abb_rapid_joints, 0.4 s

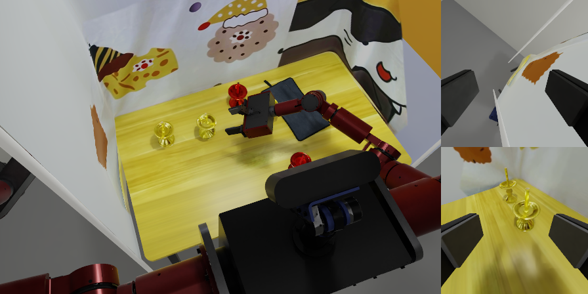R joints 141 -93 50 50 -110 47 -44, 509 -47 137, 35 79 -51, 89 -45 -10, 78. L joints -76 12 33 -115 80 -93 108, 351 507 428, 58 1 -82, 49 -80 34, 78. Camera -89 196 1169, 44 -15 -88, -32 -95 0
T_ROB_R: MoveAbsJ [141.0,-93.3,49.8,49.9,-110.3,47.4,-43.5], vmax, fine, tool0;
T_ROB_R: g_MoveTo 77.9;
T_ROB_L: MoveAbsJ [-76.4,11.6,33.1,-115.2,80.3,-93.4,108.1], vmax, fine, tool0;
T_ROB_L: g_MoveTo 77.9;

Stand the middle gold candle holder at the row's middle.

T_ROB_R: MoveAbsJ [149.6,-98.9,43.3,41.6,-114.3,42.0,-36.9], vmax, fine, tool0;
T_ROB_R: g_MoveTo 78.0;
T_ROB_L: g_MoveTo 77.2;
